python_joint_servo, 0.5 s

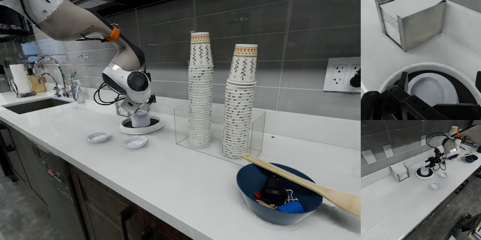R joints 10 30 -8 -105 104 137 50, 746 154 124, 57 69 -45, 77 -64 1, 88. Camera 130 -571 358, 75 57 -34, 59 -80 -5
arm.servo_j([0.182, 0.527, -0.142, -1.839, 1.808, 2.391, 0.869])
arm.gripper.move(0.088)

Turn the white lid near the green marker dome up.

arm.servo_j([0.061, 0.441, -0.209, -1.989, 1.573, 2.095, 0.822])
